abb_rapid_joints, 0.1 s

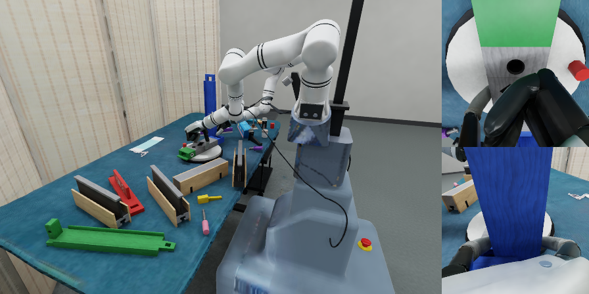R joints 54 -97 -6 -69 -45 57 41, 471 -133 69, 16 94 -31, 98 -20 -7, 64, tips -4 83 135, -14 137 153, -15 87 76, -34 79 72, -51 80 66. L joints -92 -106 -5 -67 -9 50 55, 477 -9 45, -7 -24 -97, 96 -28 0, 64, tips 4 81 135, 19 138 152, 21 87 84, 37 78 73, 54 80 67. Camera 1 906 486, 34 -85 -40, -93 -37 -1
T_ROB_R: MoveAbsJ [53.7,-96.9,-6.5,-68.7,-45.3,57.4,41.1], vmax, fine, tool0;
T_ROB_R: g_MoveTo 63.7;
T_ROB_R: Set_thumb [-4.5,83.5,135.0];
T_ROB_R: Set_index [-13.7,136.8,153.0];
T_ROB_R: Set_middle [-15.4,86.8,76.4];
T_ROB_R: Set_ring [-34.2,78.7,72.5];
T_ROB_R: Set_little [-51.4,80.2,66.2];
T_ROB_L: MoveAbsJ [-91.6,-105.8,-5.3,-66.7,-9.2,49.5,54.9], vmax, fine, tool0;
T_ROB_L: g_MoveTo 63.8;
T_ROB_L: Set_thumb [4.5,81.3,135.5];
T_ROB_L: Set_index [19.2,137.7,151.6];
T_ROB_L: Set_middle [21.2,86.7,83.7];
T_ROB_L: Set_ring [37.0,77.7,72.6];
T_ROB_L: Set_little [54.3,80.3,67.3];

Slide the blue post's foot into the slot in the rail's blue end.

T_ROB_R: MoveAbsJ [52.9,-96.6,-6.7,-72.7,-44.6,60.0,38.5], vmax, fine, tool0;
T_ROB_R: g_MoveTo 69.5;
T_ROB_R: Set_thumb [-4.5,83.6,134.9];
T_ROB_R: Set_index [-13.7,136.4,153.0];
T_ROB_L: g_MoveTo 18.6;
T_ROB_L: Set_thumb [4.6,80.5,136.1];
T_ROB_L: Set_index [19.3,136.9,151.6];
T_ROB_L: Set_ring [37.0,77.7,72.5];
